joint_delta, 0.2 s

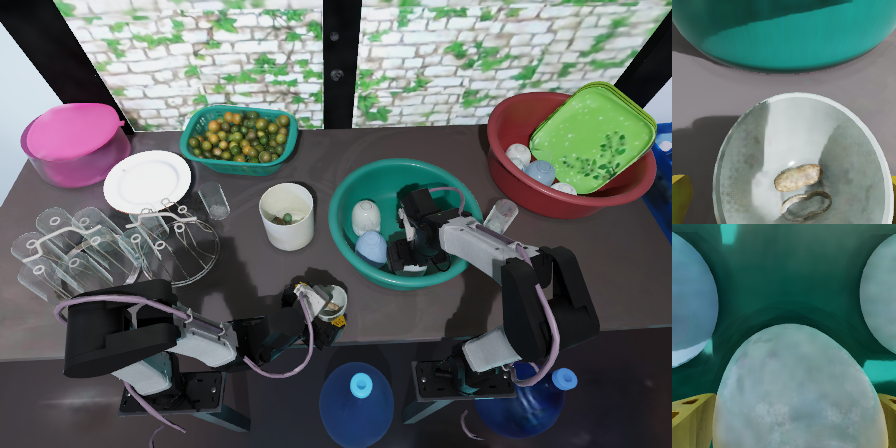R joints 17 84 47 -39 3 8, 271 -234 46, 24 3 -97, 14 -99 1, 76. L joints -75 94 20 43 -25 -14, 163 -14 46, 62 -64 -46, -72 -69 -2, 93. Camera -147 -27 854, 55 -3 -84, -4 -100 0

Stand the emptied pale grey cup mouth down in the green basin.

R498508487528496498459 L503527518513519505501
